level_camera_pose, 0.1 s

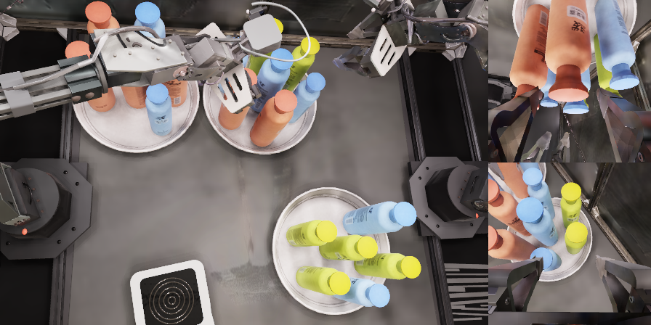R 297 588 377, -48 83 29, 52 0 85, 65. L 112 625 320, 58 76 29, -44 0 90, 64. Camera 846, 17 96 24, 99 -17 0
R574647344452583529552500585065 L528656330558576529456500590064

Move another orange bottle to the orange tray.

R574647344453583529552500585066 L529659331558577528456500590025
